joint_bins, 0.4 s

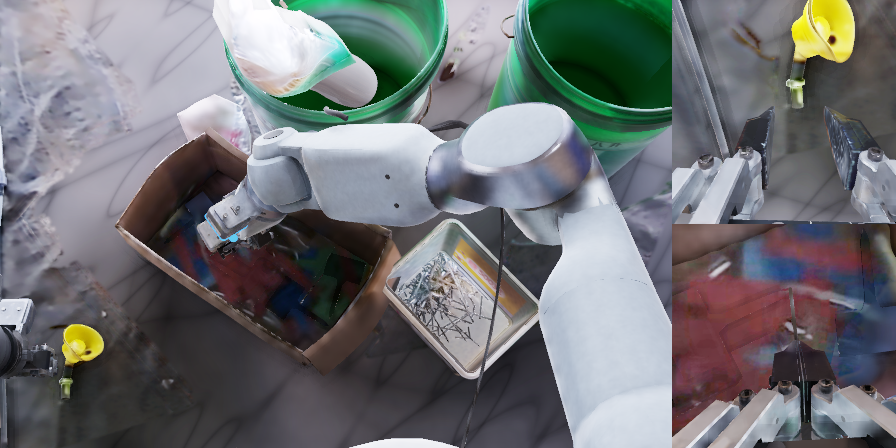R joints 0 80 -86 54 22 -9 -31, 483 52 54, 7 35 -94, 91 36 20, 2. L joints -27 -41 125 -93 -123 20 -16, 337 350 103, 0 0 -100, -21 -98 0, 33. Camera 103 -26 1188, 31 -7 -95, -24 -97 0

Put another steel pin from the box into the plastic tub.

144 74 139 203 112 101 121 0 128 128 128 128 128 128 128 79
